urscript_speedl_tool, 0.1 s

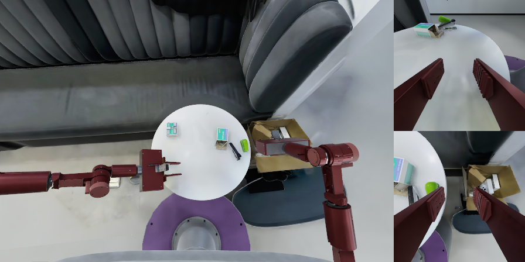R 312 717 229, -3 90 43, 100 0 8, 42. L -84 759 115, 86 50 11, 12 0 -99, 41. Base. Head 0 69. Camera 824, 0 93 36, 100 0 0

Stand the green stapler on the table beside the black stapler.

halt
